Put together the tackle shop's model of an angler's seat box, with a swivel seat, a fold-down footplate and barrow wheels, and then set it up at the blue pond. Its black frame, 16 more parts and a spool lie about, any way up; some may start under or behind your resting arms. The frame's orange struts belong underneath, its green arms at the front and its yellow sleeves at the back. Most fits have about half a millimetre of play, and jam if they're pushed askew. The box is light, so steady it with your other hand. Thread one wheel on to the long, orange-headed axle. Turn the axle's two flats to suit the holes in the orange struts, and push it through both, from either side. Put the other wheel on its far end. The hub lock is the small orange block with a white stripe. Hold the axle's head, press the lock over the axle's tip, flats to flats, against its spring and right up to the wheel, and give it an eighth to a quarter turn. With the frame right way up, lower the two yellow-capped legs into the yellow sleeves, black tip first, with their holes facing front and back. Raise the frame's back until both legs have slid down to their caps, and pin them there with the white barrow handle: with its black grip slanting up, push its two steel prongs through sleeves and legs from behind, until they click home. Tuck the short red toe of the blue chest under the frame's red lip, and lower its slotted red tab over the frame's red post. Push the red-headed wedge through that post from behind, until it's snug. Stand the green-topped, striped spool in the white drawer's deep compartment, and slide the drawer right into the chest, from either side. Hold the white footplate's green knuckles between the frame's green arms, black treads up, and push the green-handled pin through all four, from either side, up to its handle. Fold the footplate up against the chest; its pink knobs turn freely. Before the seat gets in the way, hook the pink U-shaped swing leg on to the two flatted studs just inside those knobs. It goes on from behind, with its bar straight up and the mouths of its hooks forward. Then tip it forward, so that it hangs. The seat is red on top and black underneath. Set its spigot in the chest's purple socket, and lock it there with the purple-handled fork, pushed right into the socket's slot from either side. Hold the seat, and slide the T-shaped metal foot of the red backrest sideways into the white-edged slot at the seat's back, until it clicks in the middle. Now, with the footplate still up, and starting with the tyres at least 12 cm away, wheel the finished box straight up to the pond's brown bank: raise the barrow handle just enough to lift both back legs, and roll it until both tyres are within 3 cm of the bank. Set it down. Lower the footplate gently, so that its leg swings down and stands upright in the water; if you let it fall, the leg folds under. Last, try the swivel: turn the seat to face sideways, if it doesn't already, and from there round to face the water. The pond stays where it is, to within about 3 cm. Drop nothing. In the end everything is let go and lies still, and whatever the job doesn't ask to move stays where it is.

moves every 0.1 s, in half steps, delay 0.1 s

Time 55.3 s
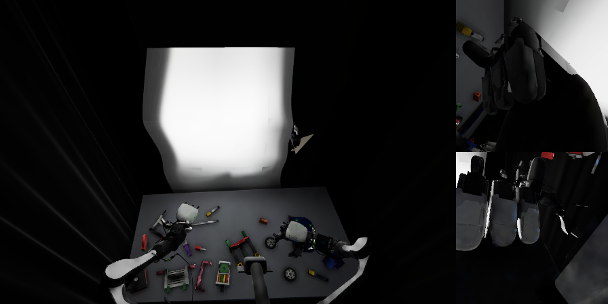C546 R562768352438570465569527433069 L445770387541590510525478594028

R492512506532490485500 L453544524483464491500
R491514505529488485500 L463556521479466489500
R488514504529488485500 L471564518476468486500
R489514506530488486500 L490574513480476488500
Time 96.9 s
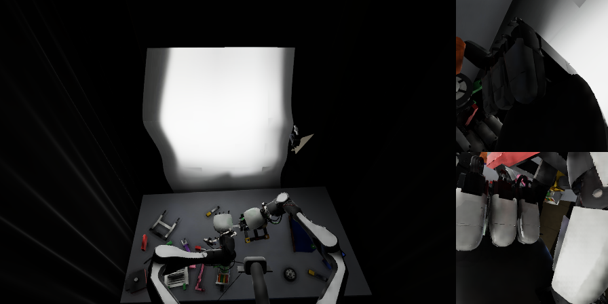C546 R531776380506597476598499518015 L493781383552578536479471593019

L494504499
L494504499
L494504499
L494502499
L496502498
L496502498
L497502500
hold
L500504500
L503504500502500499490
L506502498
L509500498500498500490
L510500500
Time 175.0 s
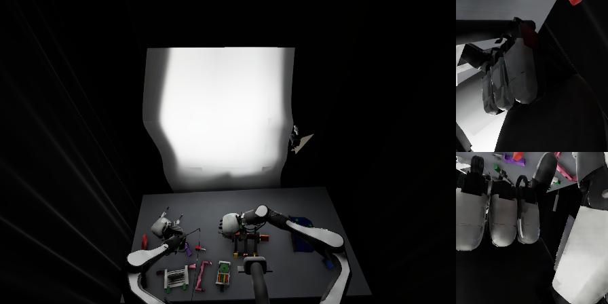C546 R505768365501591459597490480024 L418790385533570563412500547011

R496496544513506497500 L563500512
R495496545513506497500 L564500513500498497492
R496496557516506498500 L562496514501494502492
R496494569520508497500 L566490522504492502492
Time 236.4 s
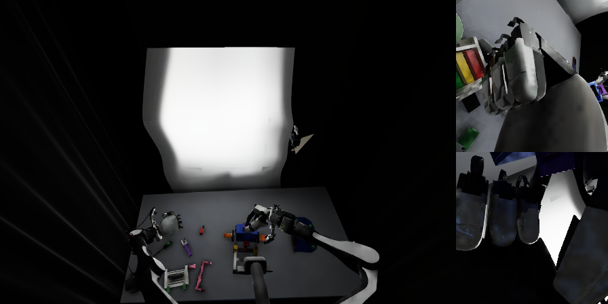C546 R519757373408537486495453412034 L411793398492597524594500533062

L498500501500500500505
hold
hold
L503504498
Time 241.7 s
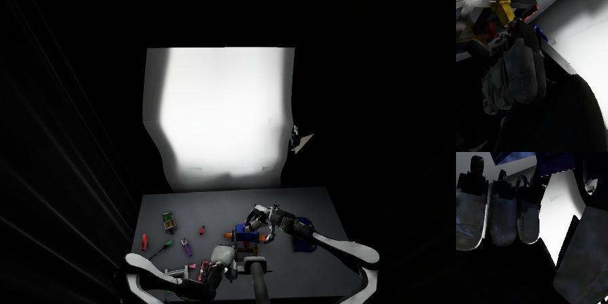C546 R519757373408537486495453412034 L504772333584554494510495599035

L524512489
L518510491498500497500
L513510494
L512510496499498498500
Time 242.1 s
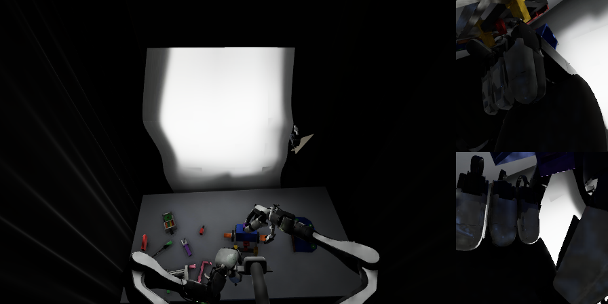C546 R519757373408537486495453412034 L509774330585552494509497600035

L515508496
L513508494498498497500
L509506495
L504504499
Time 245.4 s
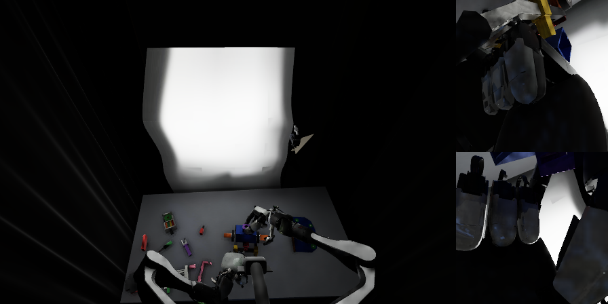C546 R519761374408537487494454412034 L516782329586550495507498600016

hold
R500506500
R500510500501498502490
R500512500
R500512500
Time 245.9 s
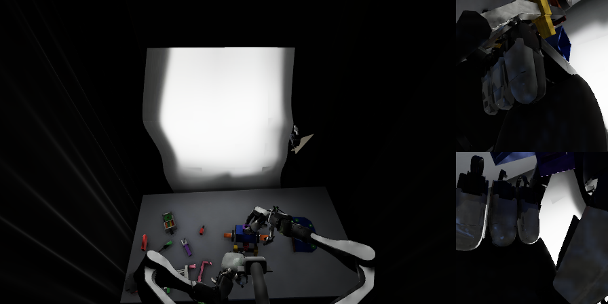C546 R519762374408537486495454411034 L516782329586551495507498600016

R500512500
R499512498
R496508495507498499490
R494506489513498497490
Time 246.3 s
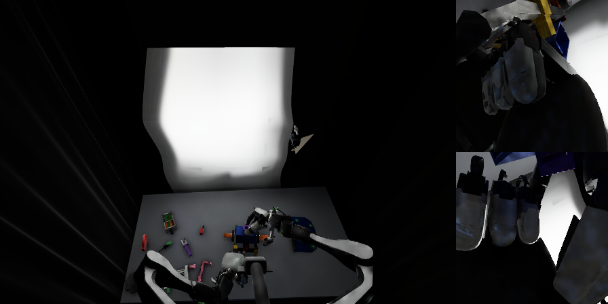C546 R520764374408537486495454411034 L516782329586551495507498600016

R499504488510498497490
R501502492
R502500496
hold
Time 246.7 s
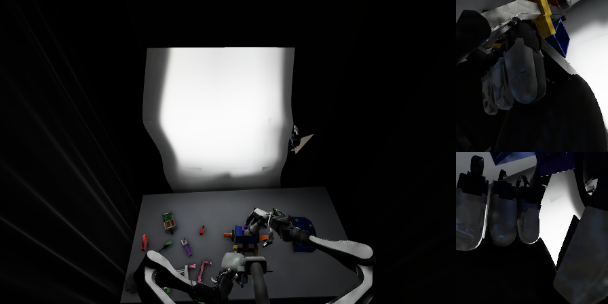C546 R519765374408538489495460409034 L515782329586551495507498600016

hold
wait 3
R500500500503500500490
R500500500506500501490
R500504497507498499490
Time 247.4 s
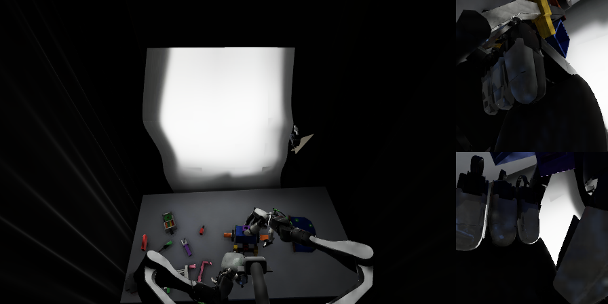C546 R519765374408538489495461408034 L515782329586551495507498600016

R502504496507500499490
R500502497509500498490
R499502496509500498490
R499502496508500501490
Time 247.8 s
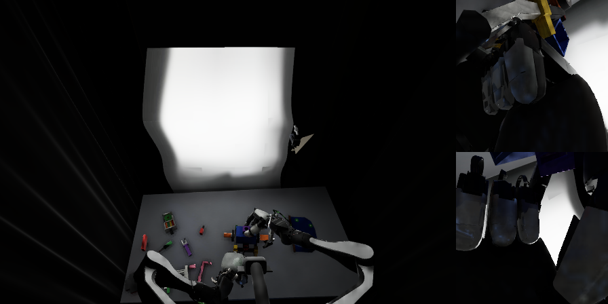C546 R519766373408539491494466406034 L515782329586551495507498600016

R499502496508500501490
R499502496507500499490
R499502496507500499490
R498502494510500500490
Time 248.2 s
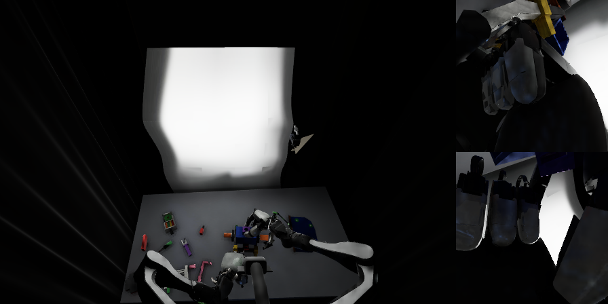C546 R519766373408540493494470405034 L515782329586551495507498600016

R498502494513500500490
R498502494511498501490
R499502493510498500490
R499502496507500499490
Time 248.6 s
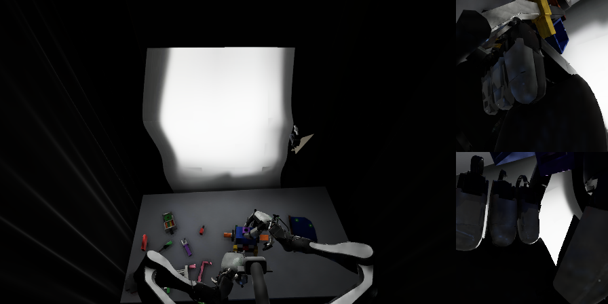C546 R519766372409540495494476403034 L515782329586551495507498600016

R498500497
hold
hold
hold
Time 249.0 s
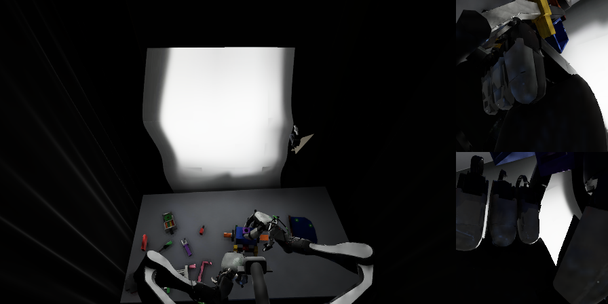C546 R519766371409541497494479403034 L515782329586551495507498600016

hold
hold
hold
hold
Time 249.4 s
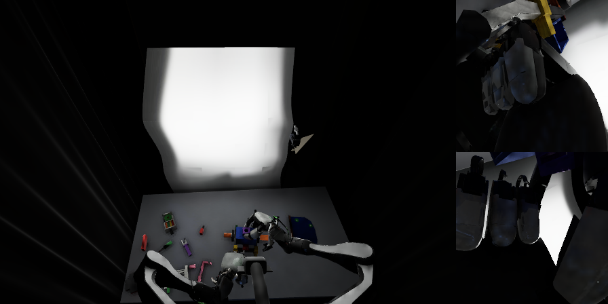C546 R519767371409541497494479402034 L515782329586551495507498600016

R498500497504498499490
R498502494512498499490
R498506491514500499490
R500508490516500498490
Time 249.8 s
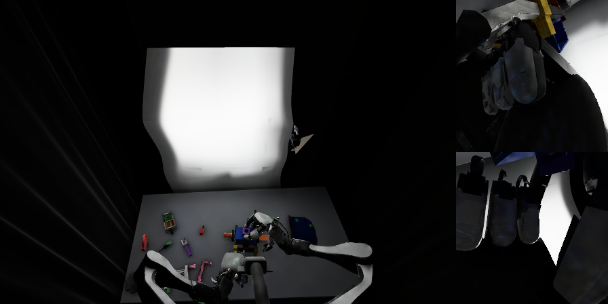C546 R519767371409541498495484401034 L515782329586551495507498600016

R500508490517500499490
R500508490519500498490
R499506493512500499490
R500504497
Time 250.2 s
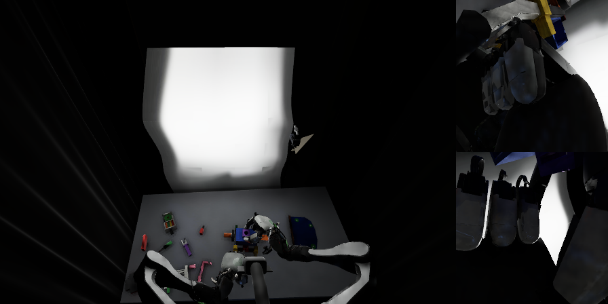C546 R519768369409542502495495400034 L515782329586551495507498600016

hold
hold
hold
R500502500500500500520 L500500500500500500518
R500502500500500500520 L500500500500500500518
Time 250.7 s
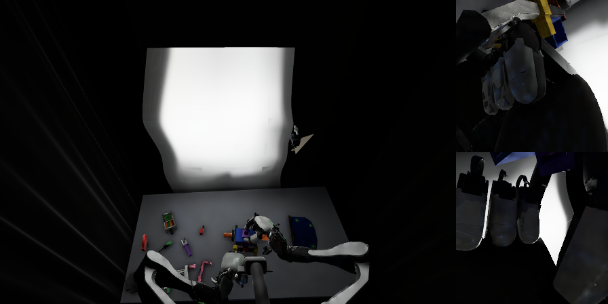C546 R519768369409542503495496400034 L515782329586551495507498600016

R500502500499500498516 L500500500499500498514
R500500500499500498510 L500500500499500498508
R500498500500500500507 L500500500500500500506
R500498500500500500506 L500500500500500500506
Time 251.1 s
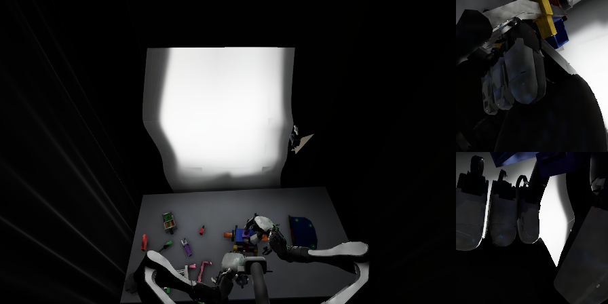C546 R519768369409542503495496400041 L516782329586550495507498600022

R500500500500500500505 L500500500500500500505
R501500502500500500505 L498500501500498500505
L500500500500500500505
L500500500500500500505
L500500500500500500505
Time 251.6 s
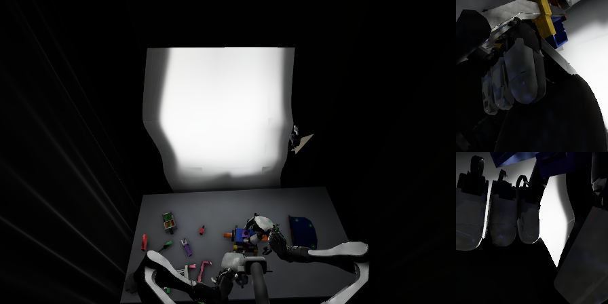C546 R519768369409542503495496400043 L516782329586550495507498600023

L500500500500500500505
R518472501502496499500 L476466501503502500500
R537444501503492498500 L450434501505504503500
R540450509509480495500 L440438512513514510500
R535470516511472491500 L445456521521522514500
R523492510509466488500 L450480530524526517500
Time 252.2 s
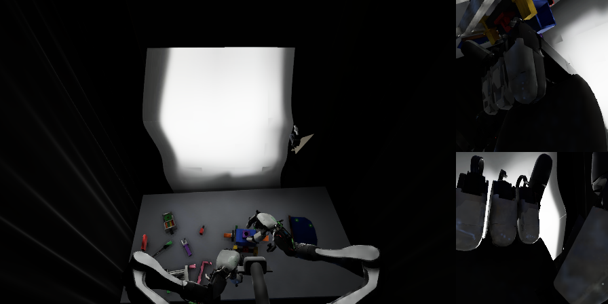C546 R522761368410543493507498400043 L509773329584553491514493599023

R519494511510468490500 L452494536525526519500
R516496513510472490500 L456504538522526518500
R513496513510474490500 L455510543523526520500
R510496513510476490500 L458510543523526520500
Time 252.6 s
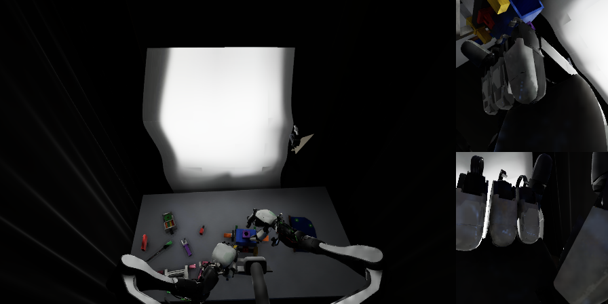C546 R524759368416548475529502404043 L501772335576563485533481592023

R508496514508476491500 L458512541525526519500
R504496512508476494500 L458512541524528517500
R504496515509476493500 L457512542523528520500
R500496513509474493500 L456510545525526521500
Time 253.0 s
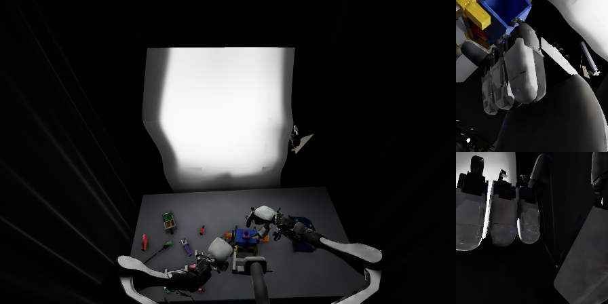C546 R525758368424553463546504411043 L495774342566573483552472581023

R496494514512472493500 L458510543525526519500
R494496515512468493500 L463512540524528517500
R493496513512462493500 L463514540523528520500
R491496515512462493500 L463514540525528519500
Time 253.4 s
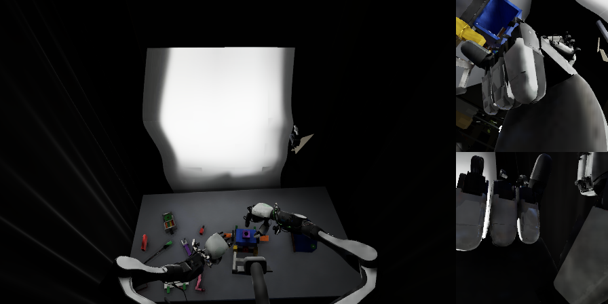C546 R525757369436559451564506423043 L488775350554582484569468565023

R488496514512462493500 L463512540524528517500
R486498514512462493505 L464510541524528517500
R483498511511460494505 L465510543525528519500
R482498509511460494505 L467510542526528517500
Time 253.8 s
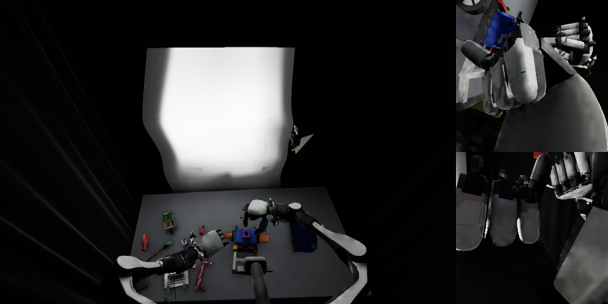C546 R524757371454566441582506443043 L480778357541590488583468546023

R482498509509460493505 L467508542525528516500
R481498508508460494505 L467510539522528515500
R481498508508460494505 L467510542522528515500
R481500505508460494505 L468510540524528517500
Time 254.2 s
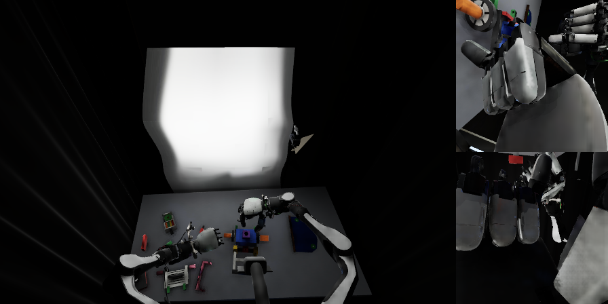C546 R522757373474572436594504467044 L474779365529596496593472524023

R481500505509460493505 L468510540524528517500
R479516499508466494505 L469512538522528515500
R475532491505474496505 L469512538522528515500
R481528489500486497500 L469512538522528515500
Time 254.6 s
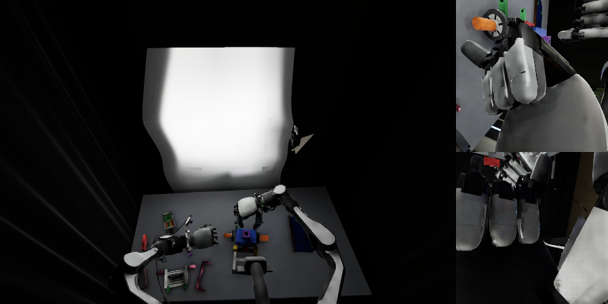C546 R520758373491577437599502488044 L468781372520598505598480505023

R491516492499494498500 L470510539522528515500
R498504497 L471512538521528514500
R504502502 L475512533520524512500
R504502502 L483510524515518509500
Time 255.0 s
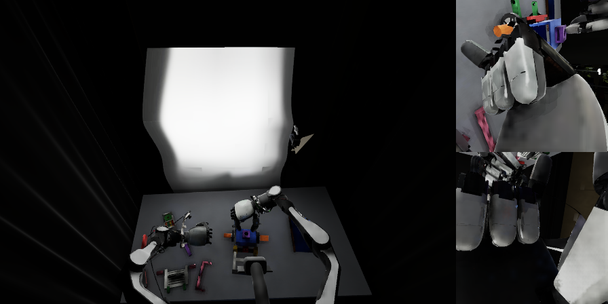C546 R518761372496577437600501494045 L460783380511598519598493483023

L491516515507512505500
L499518511504508505500
L499520508502504503500
L499518506503504500500
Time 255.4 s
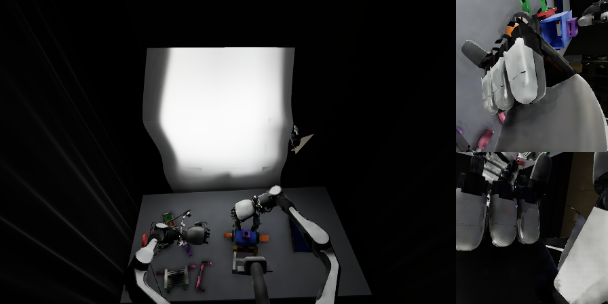C546 R518761372496577437600501494045 L458785383508597523597498476023

L499514506503504500500
L498516504
L499516506501504502500
L498514504
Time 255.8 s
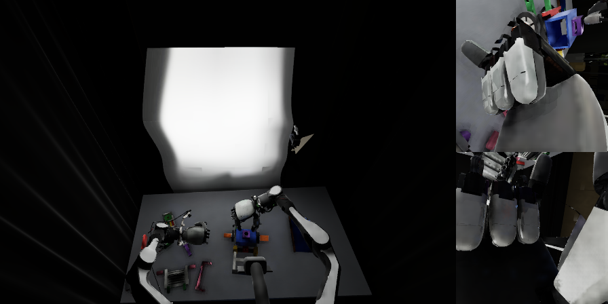C546 R518761372496577437600501494045 L458788384508597525596499474023

L501508502
hold
hold
hold
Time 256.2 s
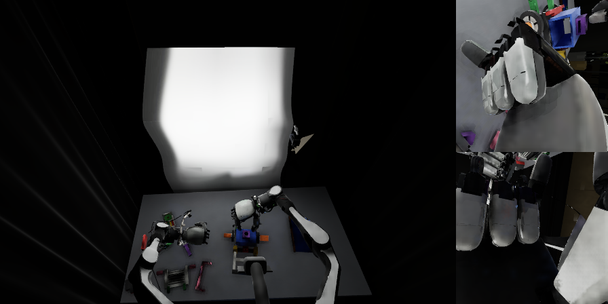C546 R518761372496577437600501494045 L457789385508597525596500473023

hold
R498510491 L501512502501498502500
R497518487 L501520504501496502500
R500522484 L501526502500494500500
R499518486 L502522503
R499514488500502500500 L502518503499496498500
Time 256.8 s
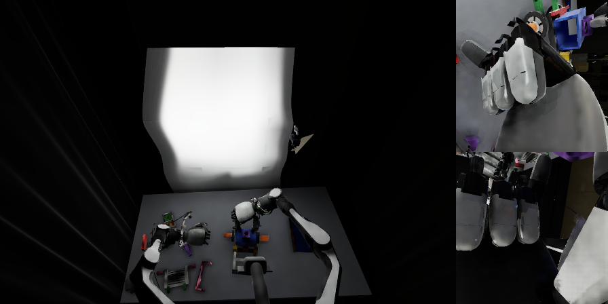C546 R518764371496577437600501494045 L458792385507596526597500474023

R500514490 L502516503
R503514490 L501516502
R501514492 L501516502
R499510493 L501512502
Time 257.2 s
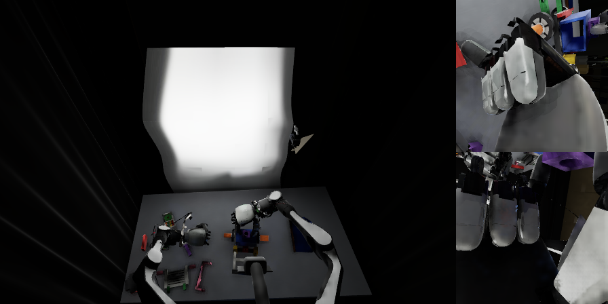C546 R518767369495578437600501493045 L458795386507596526597500476023

R499504496 L503506500
hold
hold
hold
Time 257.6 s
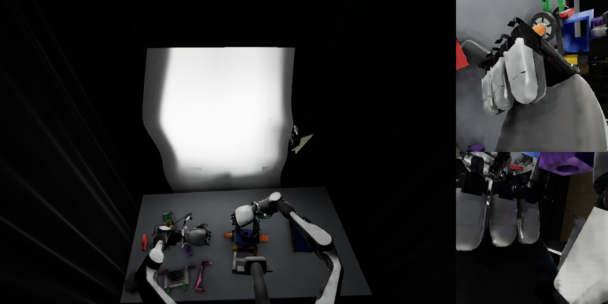C546 R518768368495577437600501493045 L458796386507596526597500476023

R500500500500500500460 L500500500500500500474
R500500500500500500460 L500500500500500500474
R500500500500500500466 L500500500500500500484
R500500500500500500471 L500500500500500500491
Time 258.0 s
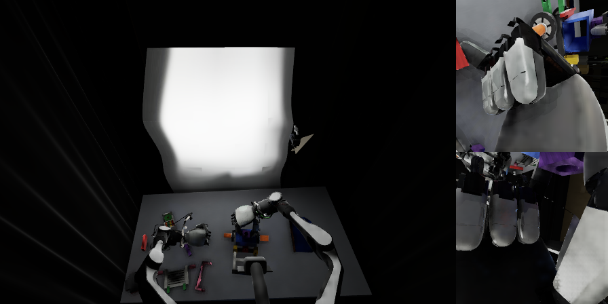C546 R518768368495577437600501493033 L458796386507596526597500476013

R500500500500500500471 L500500500500500500491
R500500500500500500471 L500500500500500500491
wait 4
L504460492505496496491
L509422485509492493491
L520422464507490489491
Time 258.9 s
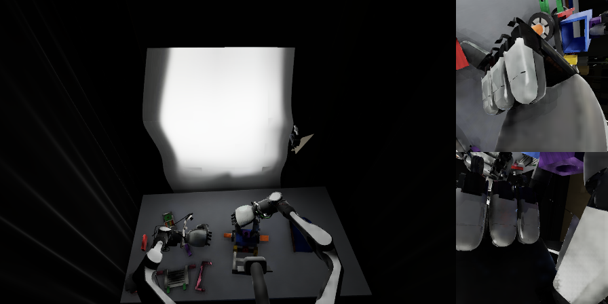C546 R518768368495577437600501493033 L460794384508596527597499476013

L521440455507484489491
L523464449504486492491
L528474439499486496491
L534472440499484496491
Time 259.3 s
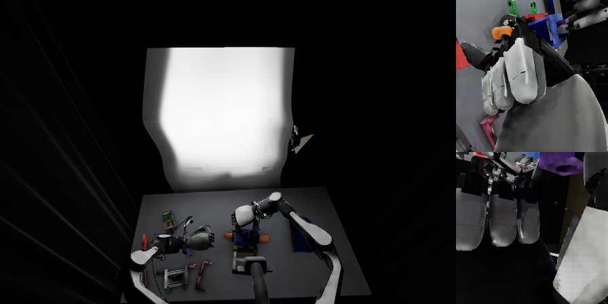C546 R518768368495577437600501493033 L464783378511594533598494483013

L536468439498484494491
L533470441496484498491
L534470440496484501491
L534470440496486501491
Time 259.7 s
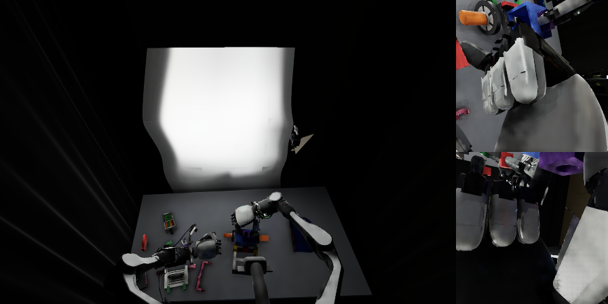C546 R518768368495577437600501493033 L473778365510593535599491494013

L537470440494488499491
L540472441494490502491
L541472442492490503491
L549474446494494502491
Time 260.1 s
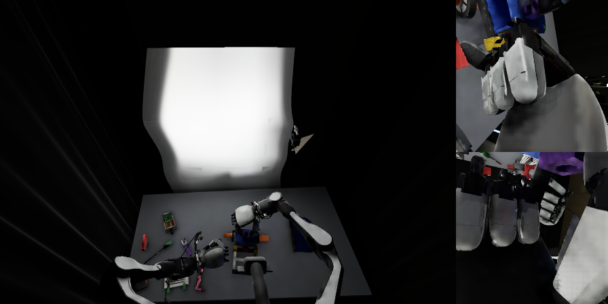C546 R518768368495577437600501493033 L479774355507594533600493501013

L554478449493496501491
L559484448493498501491
L537490466
L543498474493502501491
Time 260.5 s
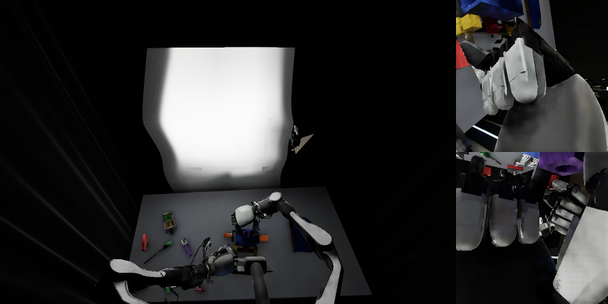C546 R518768368495577437600501493033 L490769345504595531600494504013

L558502480494506502491
L574500477494508499491
L581506477494512499491
L577512485494512502491
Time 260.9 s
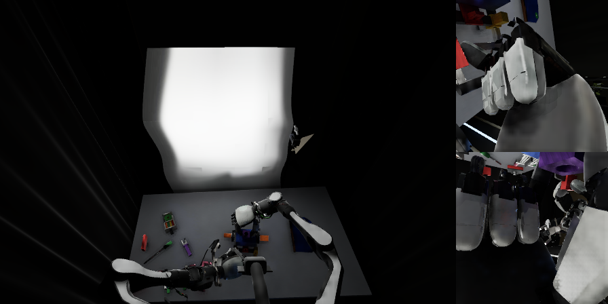C546 R518768368495577437600501493033 L500769342503596529600497501013

L568514489497512502491
L548510493496508501491
L535516496496506501491
L528518500497504502491
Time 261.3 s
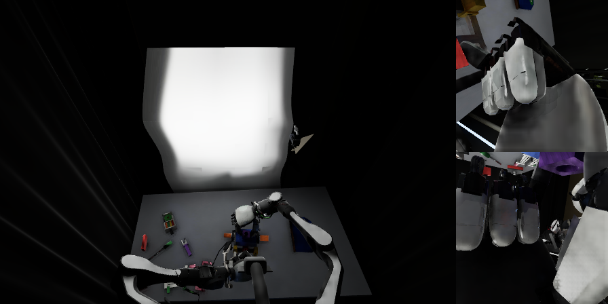C546 R518768368495577437600501493033 L511771340504596527600498494013

L524520504498504504491
L523516500
L517510502
L508512501
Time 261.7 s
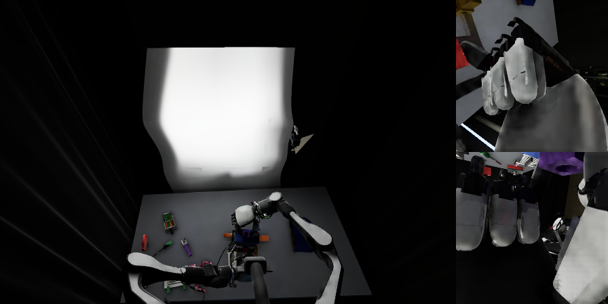C546 R518768368495577437600501493033 L515774340502596526600500491013

L504512505
L501514504
L501516504
L502512503
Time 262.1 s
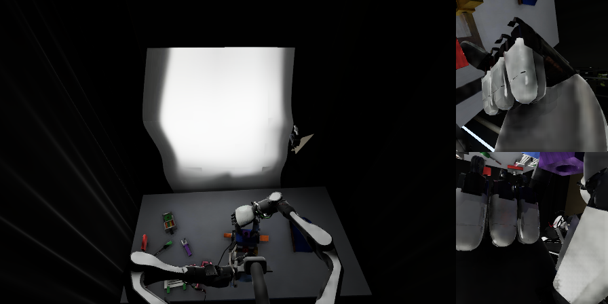C546 R518768368495577437600501493033 L515776341502596526600500491013

L502506503
hold
hold
hold
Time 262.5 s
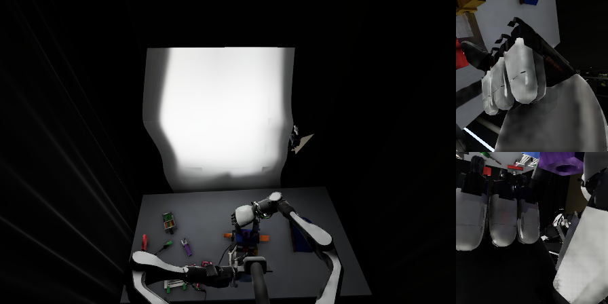C546 R518768368495577437600501493033 L516778341502596526600500491013

L499498506500502500491
L500498510
L499498518
L501498520
L501500520
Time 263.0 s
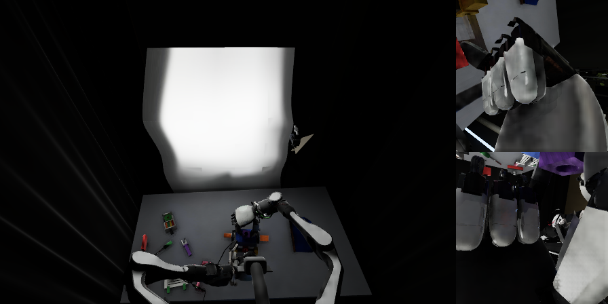C546 R518768368495577437600501493033 L516778343503597525600500491013

L502500516
L502500516
L502500516
L503500513
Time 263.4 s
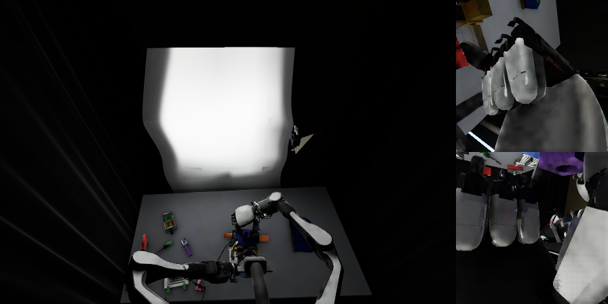C546 R518768368495577437600501493033 L516778345503597525600500491013

L501500507
hold
hold
hold
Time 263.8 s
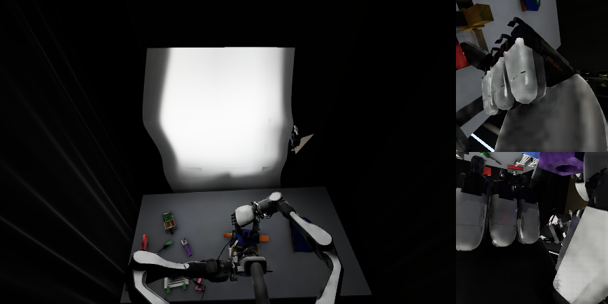C546 R518768368495577437600501493033 L516778347503596526600500491013

L502498509
L501500514
L501498514
L501498514
L501500514
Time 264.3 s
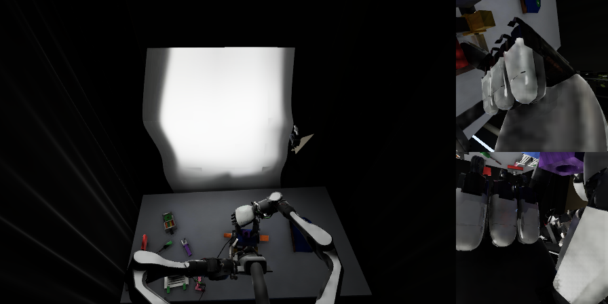C546 R518768369495578437600501493033 L516778348503597525600500491013

L501500514
L500498516
L499498518
L499498518
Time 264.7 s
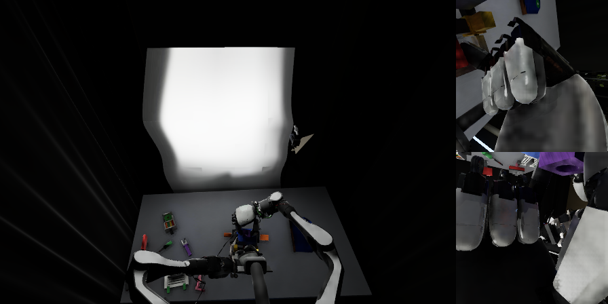C546 R519768369494578438600501492033 L517778350503597525600499490013

R498500497 L498498514
R495502494 L497500512
R495502494 L496500511
R496500495 L496498511
R496500495 L496498511
R496502495 L497500510
R496500495 L497498510
